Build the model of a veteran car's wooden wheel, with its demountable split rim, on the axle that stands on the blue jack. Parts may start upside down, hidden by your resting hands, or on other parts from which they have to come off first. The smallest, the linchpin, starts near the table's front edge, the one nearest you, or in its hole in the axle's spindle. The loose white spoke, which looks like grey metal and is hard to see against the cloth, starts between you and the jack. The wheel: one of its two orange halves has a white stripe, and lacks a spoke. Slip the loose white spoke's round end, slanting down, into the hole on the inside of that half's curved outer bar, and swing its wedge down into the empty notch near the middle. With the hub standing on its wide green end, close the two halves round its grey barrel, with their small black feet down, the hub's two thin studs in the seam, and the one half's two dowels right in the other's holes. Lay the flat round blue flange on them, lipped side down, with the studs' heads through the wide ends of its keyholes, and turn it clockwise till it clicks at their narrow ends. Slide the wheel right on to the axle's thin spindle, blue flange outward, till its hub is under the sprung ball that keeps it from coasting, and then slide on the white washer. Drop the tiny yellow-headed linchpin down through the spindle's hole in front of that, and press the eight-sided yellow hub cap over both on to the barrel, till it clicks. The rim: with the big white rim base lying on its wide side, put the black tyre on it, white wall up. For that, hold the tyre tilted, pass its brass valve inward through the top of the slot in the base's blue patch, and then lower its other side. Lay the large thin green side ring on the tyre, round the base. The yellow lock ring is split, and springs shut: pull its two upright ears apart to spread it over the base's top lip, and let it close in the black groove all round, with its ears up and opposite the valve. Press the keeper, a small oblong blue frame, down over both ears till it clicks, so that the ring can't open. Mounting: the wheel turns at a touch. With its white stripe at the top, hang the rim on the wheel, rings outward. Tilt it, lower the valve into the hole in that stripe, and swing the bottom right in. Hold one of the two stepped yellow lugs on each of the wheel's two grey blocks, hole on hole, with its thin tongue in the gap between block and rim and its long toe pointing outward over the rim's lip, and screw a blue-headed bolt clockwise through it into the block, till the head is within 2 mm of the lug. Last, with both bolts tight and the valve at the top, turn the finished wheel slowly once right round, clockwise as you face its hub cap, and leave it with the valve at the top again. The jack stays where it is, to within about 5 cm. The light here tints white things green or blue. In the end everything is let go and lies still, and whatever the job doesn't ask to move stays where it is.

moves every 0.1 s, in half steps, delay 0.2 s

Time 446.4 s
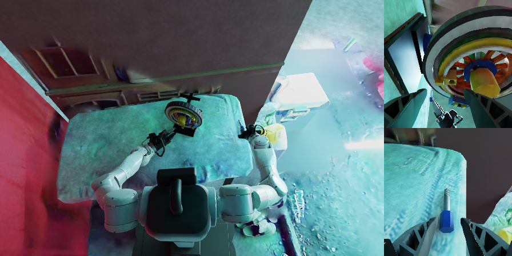C560 R584828441479557580597500525034e588754321 L475807425574498567497400501051e403761322

R498502505
hold
R498500501500498500474
R499500498500498500474
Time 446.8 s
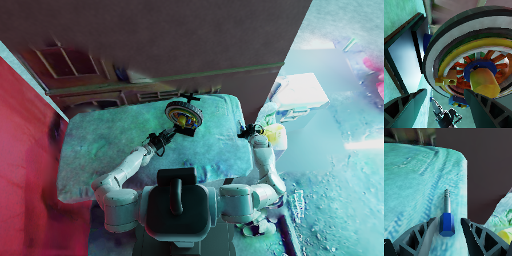C560 R584829443479557580597500525034e587755323 L475807425574498567497400501051e403761322

R500500500500500500487
R500500500500500500490
R500500500500500500490
R500500500500500500490
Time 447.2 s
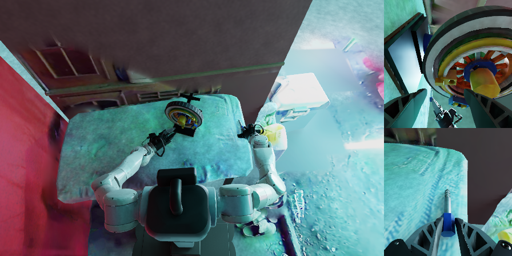C560 R584829443479557579597500525019e587755323 L475807425574498567497400501051e403761322

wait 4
L492498497501502502500e495498498
L477494490505504507500e481492490
L454490481508508516500e463484482
L433484470511512524500e446472471
L414476460514514531500e432460462
L406472448517518539500e427448453
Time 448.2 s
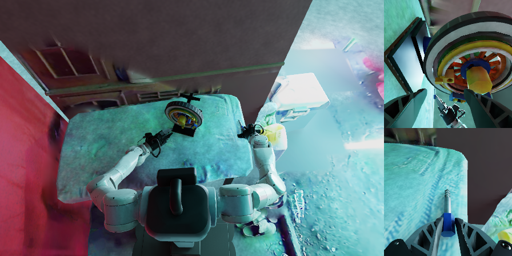C560 R584829443479557579597500525019e587755323 L470805423576500565502400497051e399759320

L400468439518522547500e424434447
L392466430516526554500e427422442
L387466423514528561500e432408438
L387466421513530568500e441398439
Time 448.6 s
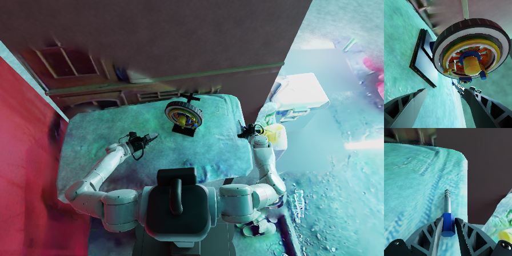C560 R584829443479557579597500525019e587755323 L450800413581516556530406484051e384748310

L390464418511530573500e453390439
L389462420507530574500e465386443
L392464423503530576500e479388450
L398458434503528571500e491394454
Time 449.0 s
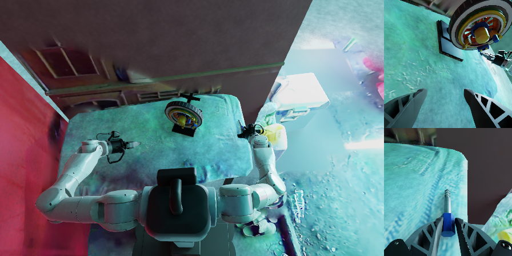C560 R584829443479557579597500525019e587755323 L424794396574552542566434465051e371727297

L406456444502524568500e500402461
L420458453501520559500e508410469
L436466462498518550500e511428479
L453474473497514537500e510450486
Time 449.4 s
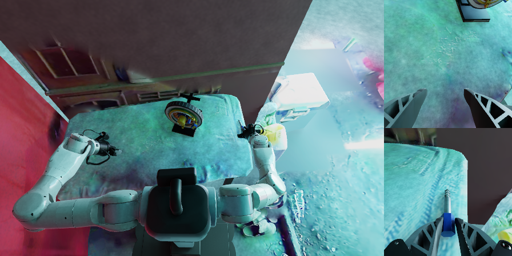C560 R584829443479557579597500525019e587755323 L398784381539587531583481448051e369703287

L475482484500508522500e507470491
L491494493499502509500e502488495
L496500500
hold
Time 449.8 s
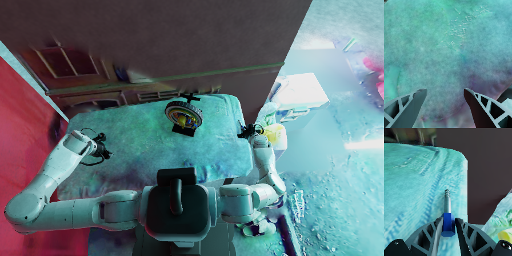C560 R584829443479557579597500525019e587755323 L390779376521594527581499441051e370693284

hold
hold
R499472496
R500442494
R496428461502504506490
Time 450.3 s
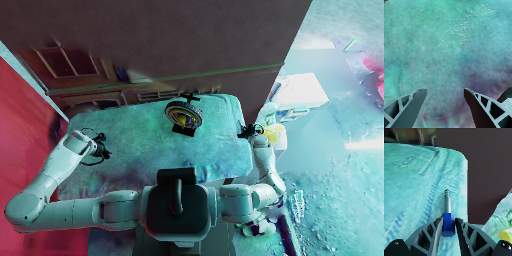C560 R584828442479557579597500525019e588754321 L390779376520594527581500441051e371692284

R490434423502508512490
R478458414501506513490
R471470428500504511490
R470470437502504510490
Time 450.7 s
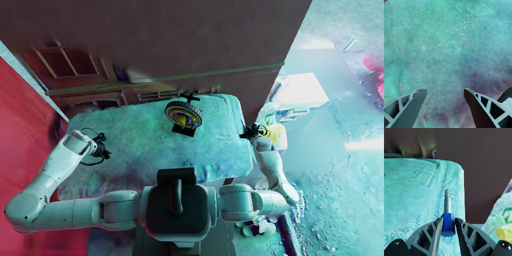C560 R583814433480555581598505521019e597748309 L390779376520594527581500441051e371692284

R483480460500502506490
R476484460500504504490
R467476453501508508490
R455474442500504511490
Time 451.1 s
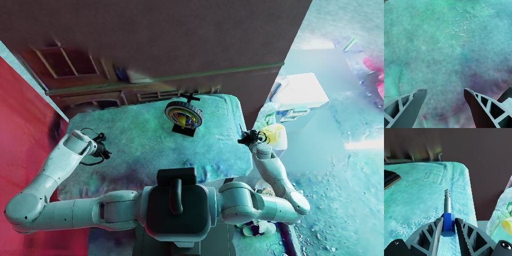C560 R579810423479553582598511518019e602743300 L390779376520594527581500441051e371692284

R472486461500502506490
R468486467500502506490
R457482459501506508490
R446478452502506510490
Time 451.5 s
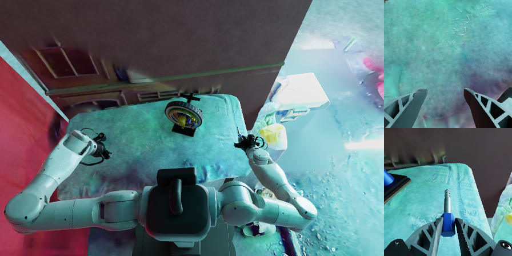C560 R573805414479552583598516514019e605737293 L390779376520594527581500441051e371692284

R464488467500504506490
R463488469500504506490
R451484465501506508490
R438484459500504511490
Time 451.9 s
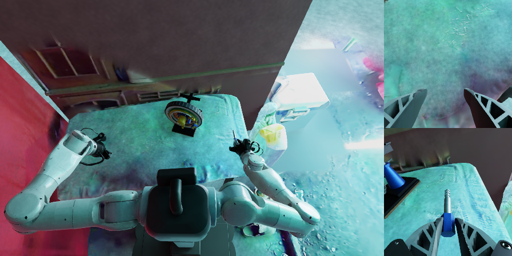C560 R564801406481550585597521510019e605735287 L390779376520594527581500441051e371692284

R460488474501502508490
R457488478502504506490
R447488473503506507490
R430486467501504513490
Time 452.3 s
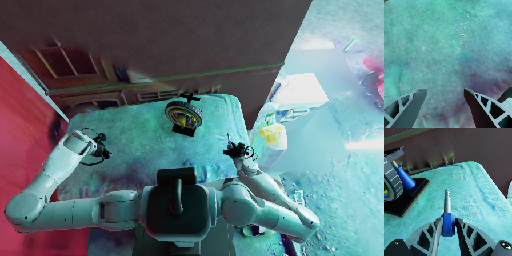C560 R555799400480548585596527507019e604735283 L390779376520594527581500441051e371692284

R456492480500504506490
R451490484503504507490
R439492480502506510490
R427490476500506511490
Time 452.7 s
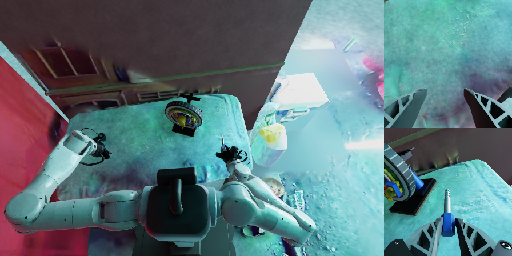C560 R544797394482547587595531503019e601740280 L390779376520594527581500441051e371692284

R452492486500502506490
R449494489501502508490
R438496489502506510490
R423496484502506512490
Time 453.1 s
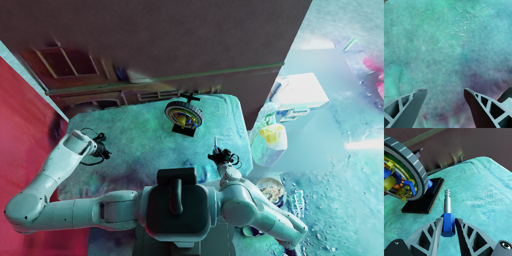C560 R534796391483545587593536500019e597747279 L390779376520594527581500441051e371692284

R451496489500502506490
R448498494501504508490
R437498498502506510490
R423502495501506513490
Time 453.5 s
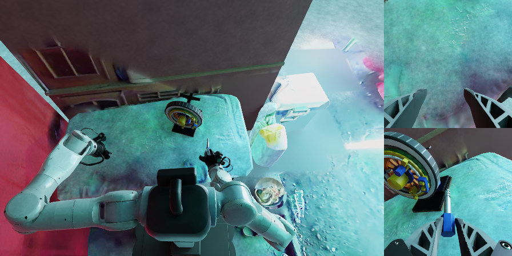C560 R523795388484544588591541496019e590756278 L390779376520594527581500441051e371692284

R452502499500504506490
R452504503500504506490
R440506510501506508490
R424508509501506513490
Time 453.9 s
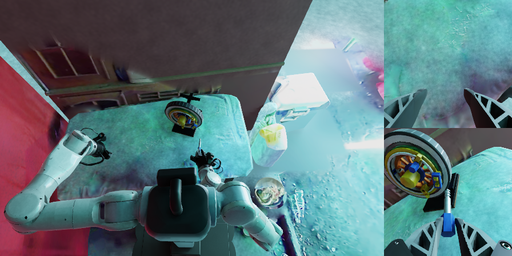C560 R511795388485542590588547493019e579765278 L390779376520594527581500441051e371692284

R453504507501504508490
R456508514501506508490
R446512527502508510490
R434514529501508513490
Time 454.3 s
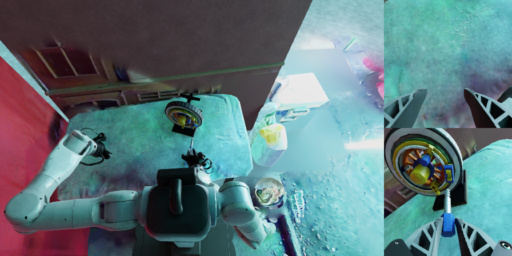C560 R498796390486540591584553489019e566772280 L390779376520594527581500441051e371692284

R460508519501506508490
R466512530500506506490
R462518546502508510490
R457516550502508512490
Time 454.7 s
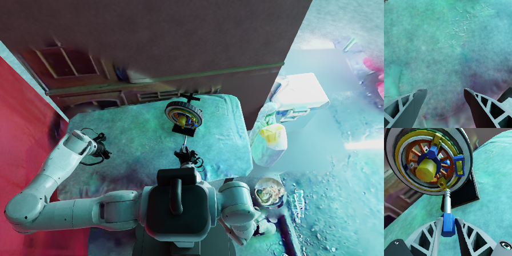C560 R488798395489539592579559485019e554777284 L390779376520594527581500441051e371692284

R472514534500504506490
R484510532500504506490
R490510536502504506490
R492510535501504504490
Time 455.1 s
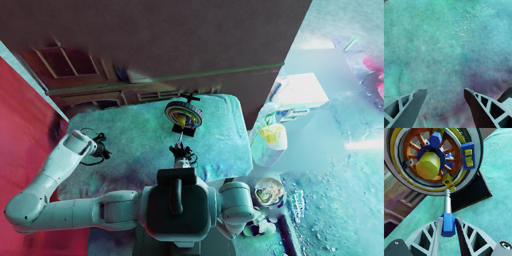C560 R482801403490537592575564482019e546779289 L390779376520594527581500441051e371692284

R495510527500504504490
R496506523
R496504519501502502490
R497504516
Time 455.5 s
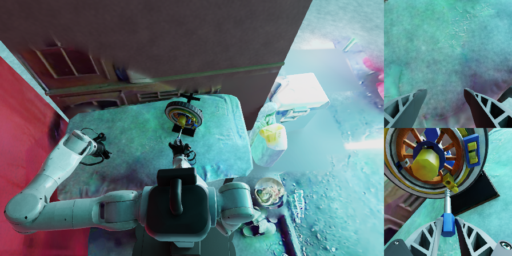C560 R480803409491536593572567481019e541779293 L390779376520594527581500441051e371692284

R499504513501502504490
R499502513
R498504511
R498504511
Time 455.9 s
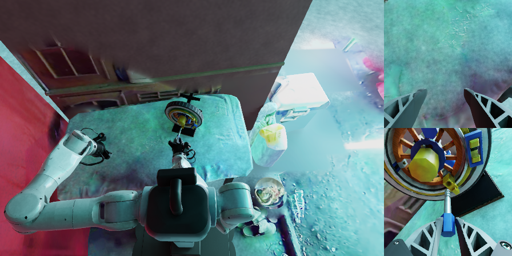C560 R479804412492536593570568480019e540779296 L390779376520594527581500441051e371692284

R499502509
R500500504
hold
hold
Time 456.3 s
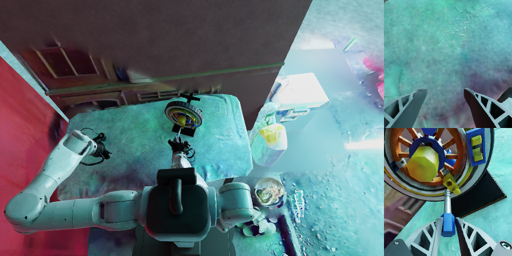C560 R479805414492536593570568480019e539779297 L390779376520594527581500441051e371692284

hold
R502500506499500503490
R505500509
R508500510
R505500509501498502490
R505502509
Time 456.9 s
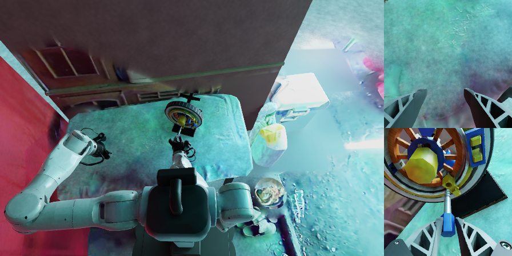C560 R479804415492536593569569480019e539779297 L390779376520594527581500441051e371692284

R506502511
R503500507
R503500507
R503502507
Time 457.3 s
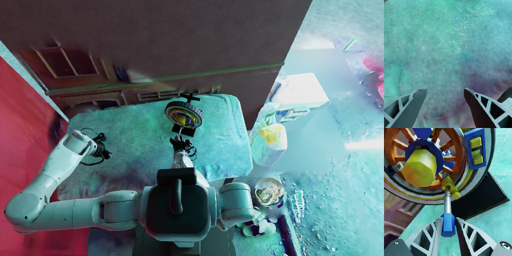C560 R480805416491535593569570480019e539779298 L390779376520594527581500441051e371692284

R504500509
R504500509
R504500511
R504500511
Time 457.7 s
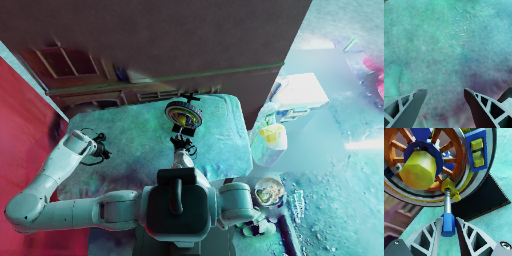C560 R481804418491535593569570480019e539779299 L390779376520594527581500441051e371692284

R502500510
R502500510
R502500510
R504500511
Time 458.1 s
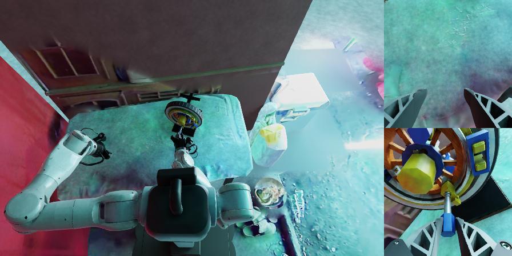C560 R482804420491535593569570480019e539779301 L390779376520594527581500441051e371692284

R502500512
R502500512
R500500506
R502500506
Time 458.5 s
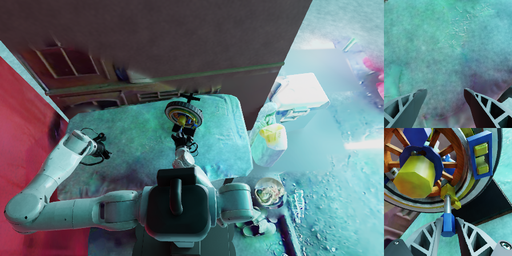C560 R482804422491535593569570480019e539779302 L390779376520594527581500441051e371692284

R502500510
R504500509
R504500509
R502500510
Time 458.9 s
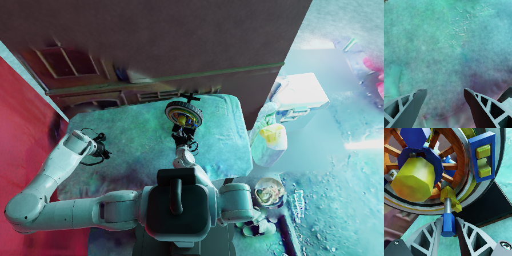C560 R483804424491535593569570480019e539779303 L390779376520594527581500441051e371692284

R502500512
R502500512
R504500511
R503500507
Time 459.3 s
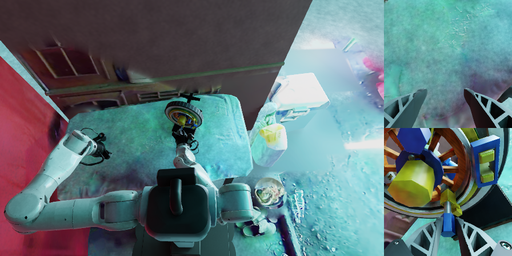C560 R483804426491535593569570480019e539779305 L390779376520594527581500441051e371692284

R503500507
R502500510
R502500510
R504500511
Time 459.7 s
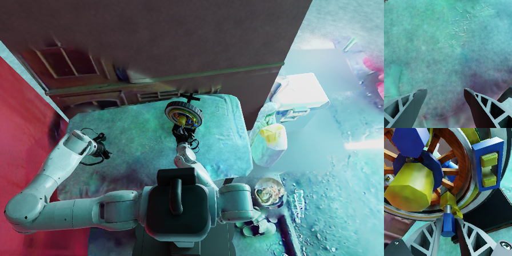C560 R484804427491535593569570480019e539779306 L390779376520594527581500441051e371692284

R505500509
R509498507
R500500500500500500490
hold
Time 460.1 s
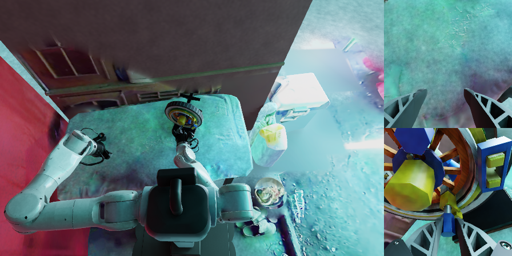C560 R483805428490536593569570481019e538779306 L390779376520594527581500441051e371692284

hold
hold
R503500501500500500514
R503500501500500500512
R500500500500500500508
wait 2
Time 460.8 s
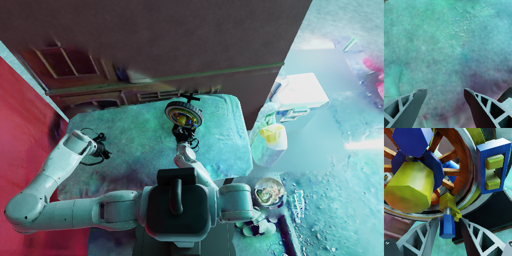C560 R483805428490536593569570480029e538779306 L390779376520594527581500441051e371692284

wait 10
R502496489
R503490475
R506486459
R506486455
R505488462
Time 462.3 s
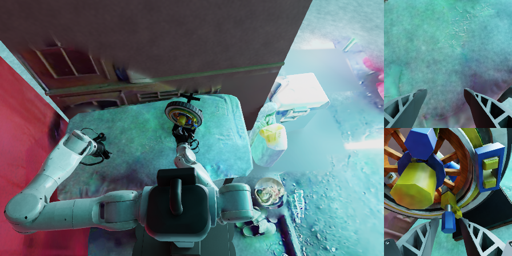C560 R483803425490536593569570481030e539779304 L390779376520594527581500441051e371692284

R503490469500500500516
R503492473500500500516
R504494477500500500508
R504494483
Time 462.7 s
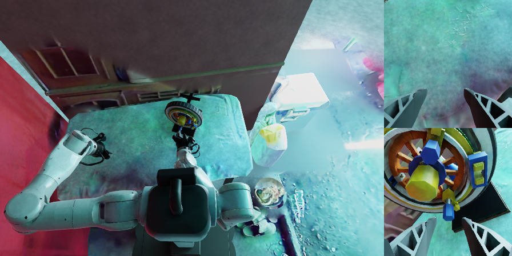C560 R484800418489535593569570481041e542779298 L390779376520594527581500441051e371692284

R503496486
R504496488
R504496488
R504496488
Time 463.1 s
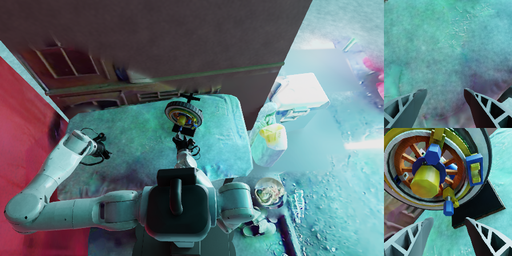C560 R484799414489535593569570482045e543779296 L390779376520594527581500441051e371692284

R502498489
R503500492
R503500497
hold
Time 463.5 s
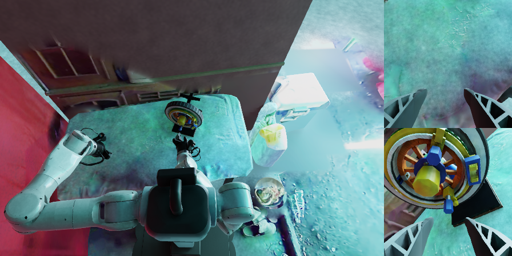C560 R484798413489535593569570482045e544779294 L390779376520594527581500441051e371692284

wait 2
R505502502499500498500e504500500
R515508505500492496500e520498503
R528514513501482491500e545496506
R546516519501476487500e568490511
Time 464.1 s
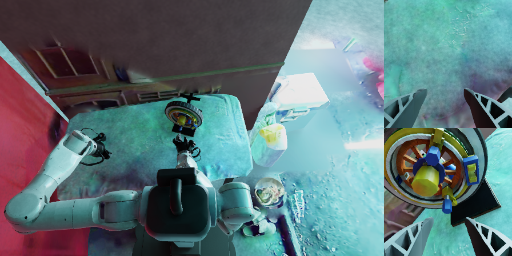C560 R485799412488536593570569482045e546779294 L390779376520594527581500441051e371692284

R556512519501468487500e585482515
R565504518501462487500e599472518
R571494514501460487500e606460520
R572478505499456487500e609448523
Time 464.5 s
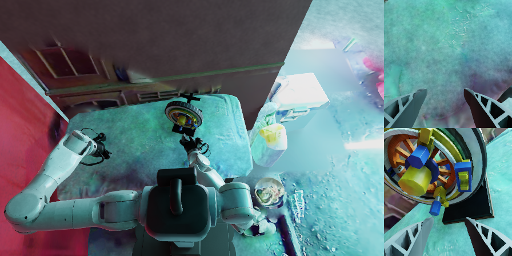C560 R493803414471537588578563499045e560776296 L390779376520594527581500441051e371692284

R569460491496452491500e611434522
R565440480495452493500e607422522
R558426467493452494500e597414519
R549414454492452497500e585408517
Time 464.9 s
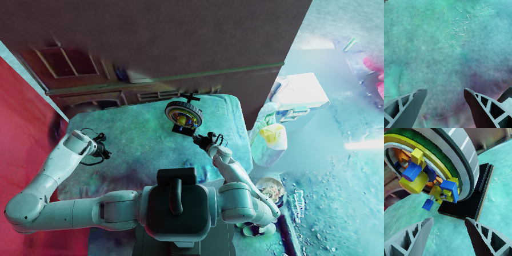C560 R506798412445543572578558525045e583764300 L390779376520594527581500441051e371692284

R539406445489456500500e572406515
R530408439487460501500e559408514
R523414442489464500500e545416511
R514426448491472499500e533430509
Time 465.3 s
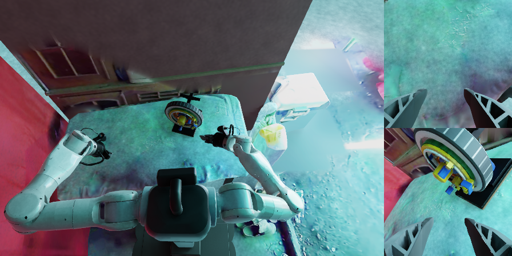C560 R515781401425548545566561545045e600746303 L390779376520594527581500441051e371692284

R508442459491480499500e521448505
R503466475494488500500e512470504
R502484493e504488500
R499494498
